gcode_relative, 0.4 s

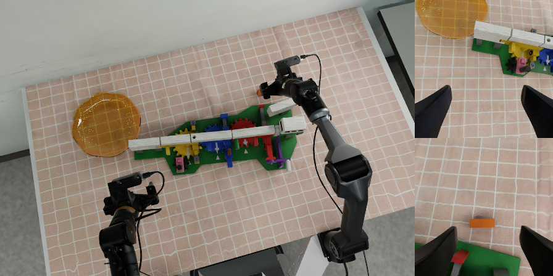R 565 -258 103, 49 7 -87, 9 -100 -3, 78. L 313 265 232, 51 -12 -85, -3 -99 13, 89. Camera 167 97 1180, 25 -7 -97, -27 -96 0

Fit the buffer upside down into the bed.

T1 G91 G1 X2.0 Y7.6 Z-27.5 A0.0 B0.1 C0.2 S76.5
T2 G91 G1 X-40.6 Y32.9 Z8.4 A0.9 B-9.1 C5.3 S90.0
